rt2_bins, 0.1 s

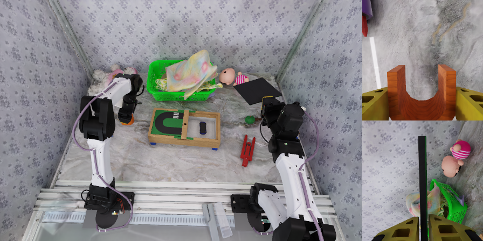R 333 -321 276, 98 3 -20, -19 -14 -97, 6. L 391 290 61, -5 30 -95, 99 -8 -8, 56. Camera -171 -8 869, 56 2 -83, 3 -100 -1

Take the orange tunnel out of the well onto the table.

0 128 128 128 128 128 128 255 129 127 123 128 127 127 216
